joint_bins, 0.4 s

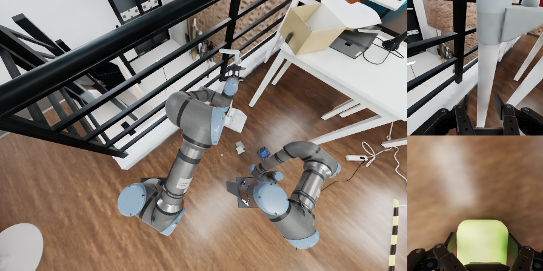R joints -139 -196 -106 32 90 -163, 88 -594 14, -1 0 -100, 92 39 -1, 88. L joints -117 -151 -72 8 98 -16, 786 -240 615, 80 -26 -55, -22 -97 15, 49. Camera 78 -7 1322, 33 0 -94, -1 -100 0

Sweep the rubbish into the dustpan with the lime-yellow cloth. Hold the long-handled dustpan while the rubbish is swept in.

128 129 128 128 128 128 255 128 128 128 128 128 128 141
